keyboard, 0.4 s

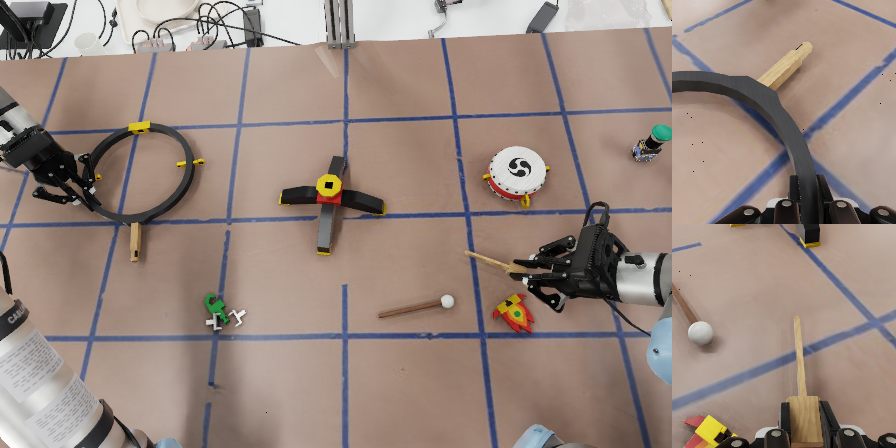R 282 766 233, -64 71 30, 42 0 91, 24. L -559 771 397, 48 73 -48, -72 1 -70, 15. Camera 806, -6 92 40, 100 7 0

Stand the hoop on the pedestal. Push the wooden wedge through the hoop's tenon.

R> a64 r6 w12 k1 l1 x24 L> d62 r40 w1 i13 e1 j4 x15
